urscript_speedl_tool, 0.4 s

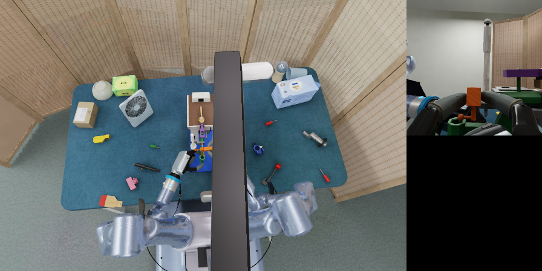R 15 1038 357, -91 -41 -7, -6 -3 100, 13, tips 3 80 129, 5 118 136, -7 87 84, -25 86 81, -44 91 80. L -8 1122 332, 96 24 11, -5 -23 97, 24, tips -1 71 135, 1 119 143, 11 83 87, 29 84 82, 48 90 80. Camera 1253, 0 93 37, 100 1 0

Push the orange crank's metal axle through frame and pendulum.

speedl(in_tool([0.000, 0.009, 0.000, 0.00, -0.04, 0.00]), a=5) # right
rq_move(255) # right
set_thumb([0.000, 0.000, 0.000]) # right
set_index([0.000, 0.000, 0.000]) # right
set_middle([0.000, 0.000, 0.000]) # right
set_ring([0.000, 0.000, 0.000]) # right
set_little([0.000, 0.000, 0.000]) # right
speedl(in_tool([0.000, 0.000, 0.000, 0.00, 0.00, 0.00]), a=5) # left
rq_move(255) # left
set_thumb([0.000, 0.000, 0.000]) # left
set_index([0.000, 0.000, 0.000]) # left
set_middle([0.000, 0.000, 0.000]) # left
set_ring([0.000, 0.000, 0.000]) # left
set_little([0.000, 0.000, 0.000]) # left
